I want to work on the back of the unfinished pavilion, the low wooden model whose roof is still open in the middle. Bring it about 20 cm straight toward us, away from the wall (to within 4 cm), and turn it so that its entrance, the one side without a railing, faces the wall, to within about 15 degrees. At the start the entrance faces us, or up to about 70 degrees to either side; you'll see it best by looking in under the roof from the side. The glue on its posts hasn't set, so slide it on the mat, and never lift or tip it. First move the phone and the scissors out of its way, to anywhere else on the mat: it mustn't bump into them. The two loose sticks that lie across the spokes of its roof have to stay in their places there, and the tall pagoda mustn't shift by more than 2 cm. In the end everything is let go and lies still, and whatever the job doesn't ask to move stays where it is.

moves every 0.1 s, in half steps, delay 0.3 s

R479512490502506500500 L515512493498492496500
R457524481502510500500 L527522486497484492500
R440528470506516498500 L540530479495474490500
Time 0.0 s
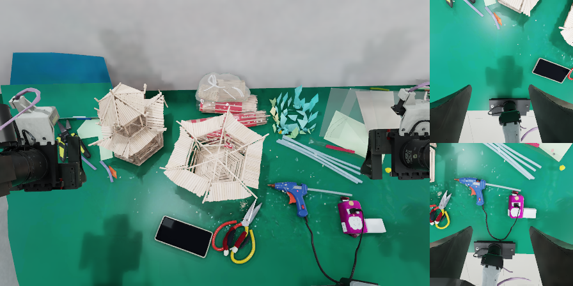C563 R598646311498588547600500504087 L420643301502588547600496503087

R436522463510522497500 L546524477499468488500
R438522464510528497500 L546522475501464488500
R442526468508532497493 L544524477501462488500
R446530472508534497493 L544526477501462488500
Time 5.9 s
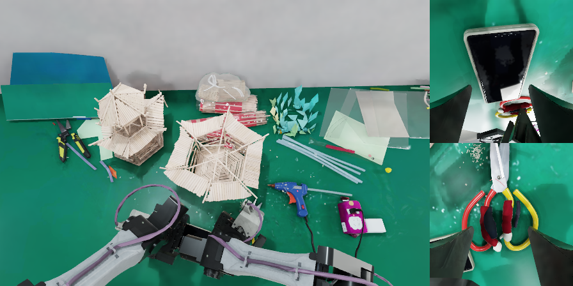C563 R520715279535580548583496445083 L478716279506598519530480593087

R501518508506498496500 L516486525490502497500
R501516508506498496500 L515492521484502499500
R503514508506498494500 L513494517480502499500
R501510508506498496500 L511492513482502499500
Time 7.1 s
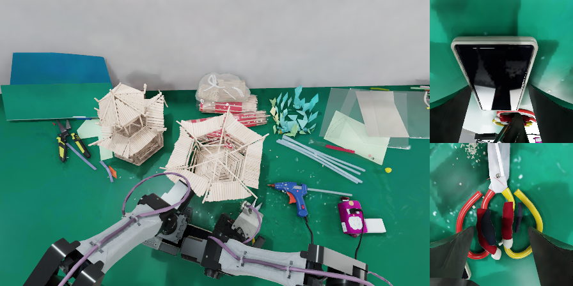C563 R521719279536580548583496445083 L479720282500600502531498595087

R498500506 L502494506
R498500506 L502494506
R498500506 L502494506
R498500506 L502494506
R498500506 L502494506
R498500504 L504494506
R496500504 L504496504
L504496502
R496500500 L504496502
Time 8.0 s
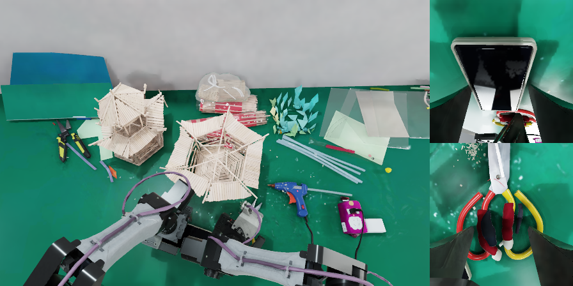C563 R521719279536579549583496445083 L479720282500600501531499595087

R496500500 L504496502
R496500500 L504496502
R496500500 L504496502
R496500500 L504496502
R496500500 L504496502
R496500500 L504496504
L504498502
L504498502
hold
L502498502
hold
L502498502
R498500498498500502460 L502498502502500498460
R498500498498500502460 L502498502502500498460
R500500498498500500460 L502498504502498498460
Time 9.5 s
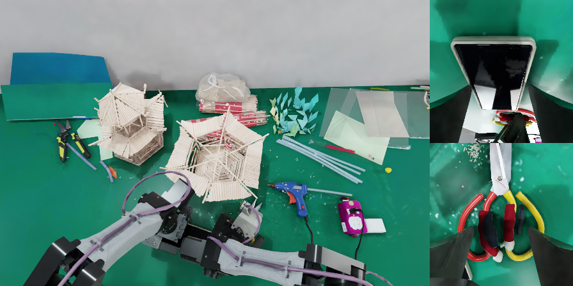C563 R521719280536579550583497445083 L479720282500600501531499595087

R504500496498500500460 L502498502502498500460
R504500498498500500462 L502498502502500500460
R504500498498500500465 L502498504
R504500498498500500465 L504498504
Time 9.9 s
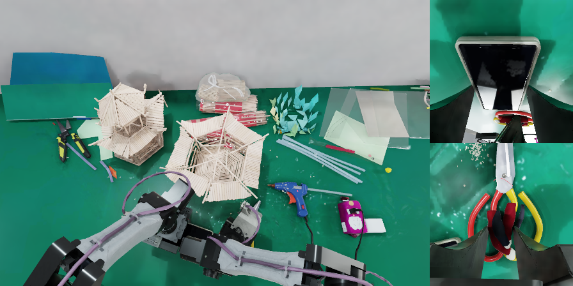C563 R520720280536579550583497445037 L479720282500600500532500595079

R504500498498500500465 L504498504
R500462496500498504490 L505462508508498495490
R497426492499498508490 L509424515513498493490
R515410491499484508490 L501410514513510491490
R526402494503472510490 L495414516515522491490
R555414494504458506490 L480436505510536495490
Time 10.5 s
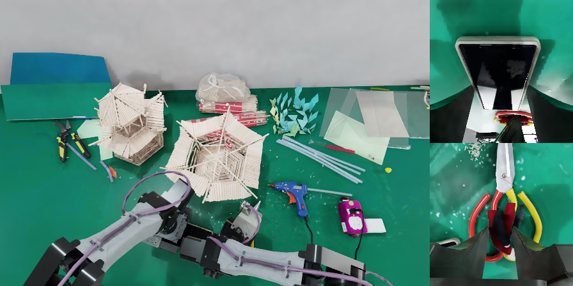C563 R521719279537579549583495445035 L479718281499600500532500595079

R575438491504450498490 L468448494506546498490
R589460492504446494490 L459460489506552498490
R596470497507444492490 L453468487506554498490
R599484493505442492490 L445482480504556500490
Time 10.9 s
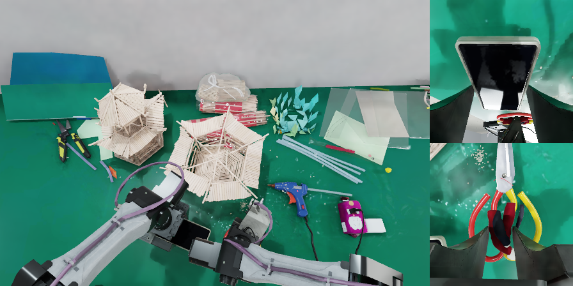C563 R525707277526581552590500455035 L476706282502600503540497592079

R597494489503442492490 L442494474502558502490
R595508491503442490490 L440506476502558502490
R591518488503440490490 L438516476502560502490
R583538490503448488490 L441526478502560502490
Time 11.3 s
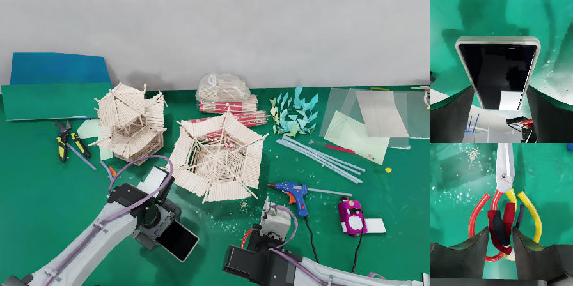C563 R537704275508581558598503482035 L468702281503600504560495580079

R575552491503456490490 L446532476502560502490
R551542494501472490490 L465524482502546502490
R537542493499482490490 L471534480498536502490
R520542497499490492490 L477544482498528502490
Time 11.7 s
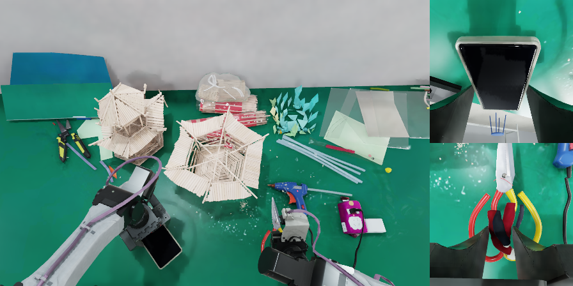C563 R549706273494580560600504505035 L460703279503600503576496565079

R522546498498494494490 L475550478494522504490
R520532497 L482540477492516503490
R516522497 L485536481494510502490
R512518499500500498490 L489536485496506502490
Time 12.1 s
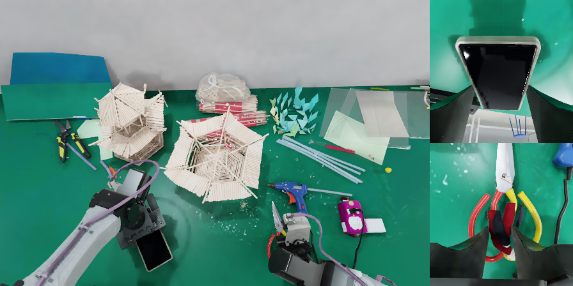C563 R554714272490580559599501517035 L455709279504600503588495548079

R512518501 L489536483496504502490
R514516501 L491534481494504502490
R512514501500500496490 L491532483
R512510501 L493526483
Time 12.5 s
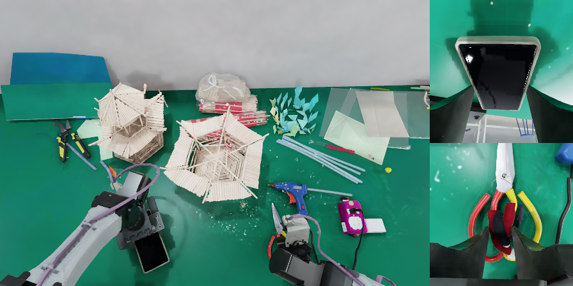C563 R555717272490581558598500518035 L453713278504600502590496543079

R512506503502502498490 L493524481
R510498505504504500490 L495526484
R510498505506504500490 L495524486
R510498505506504500490 L495518482
